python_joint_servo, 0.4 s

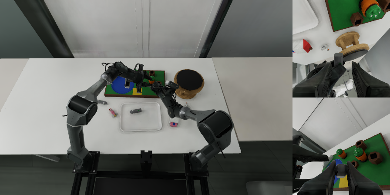R joints 35 95 -37 17 -40 35, 393 -86 180, 90 36 -24, 12 -73 -67, 19. L joints -25 114 -97 -51 55 -84, 398 -41 194, 13 -74 -66, 96 -8 28, 38. Camera -137 -21 907, 52 0 -86, 0 -100 0
right.servo_j([0.605, 1.663, -0.652, 0.292, -0.696, 0.614])
right.gripper.move(0.019)
left.servo_j([-0.432, 1.998, -1.687, -0.888, 0.963, -1.469])
left.gripper.move(0.038)

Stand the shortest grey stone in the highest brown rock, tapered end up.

right.servo_j([0.569, 1.681, -0.706, 0.219, -0.616, 0.655])
right.gripper.move(0.007)
left.servo_j([-0.412, 1.974, -1.655, -0.842, 1.000, -1.407])
left.gripper.move(0.044)
